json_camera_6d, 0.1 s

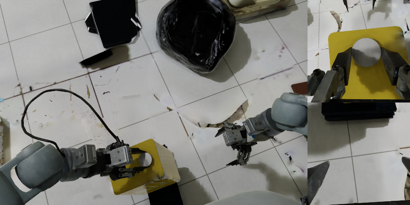R 227 163 1023, -46 47 75, -29 -88 38, 101. L -25 159 840, 73 8 68, 21 92 -34, 40. Camera 1195, 0 -41 -91
{"right": {"position": [0.227, 0.163, 1.023], "rotation": [-0.841, 0.041, -0.539, -0.285, -0.881, 0.377], "gripper": 0.101}, "left": {"position": [-0.025, 0.159, 0.840], "rotation": [0.647, -0.391, -0.654, 0.212, 0.917, -0.339], "gripper": 0.040}}

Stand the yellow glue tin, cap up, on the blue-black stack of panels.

{"right": {"position": [0.227, 0.163, 1.023], "rotation": [-0.841, 0.042, -0.539, -0.285, -0.881, 0.377], "gripper": 0.101}, "left": {"position": [-0.020, 0.165, 0.838], "rotation": [0.633, -0.412, -0.655, 0.214, 0.907, -0.364], "gripper": 0.000}}
